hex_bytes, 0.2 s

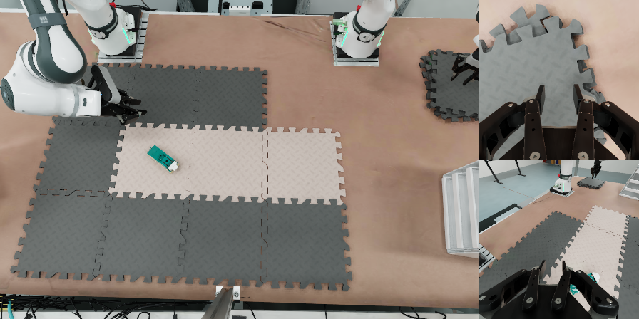R -333 825 463, 56 76 33, 50 1 -87, 42. L 824 940 638, -4 99 -10, -87 1 50, 42. Camera 1041, -1 95 32, 100 1 0

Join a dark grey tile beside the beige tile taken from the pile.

80080080080080080084C6FC7857EF80C80C79C84C
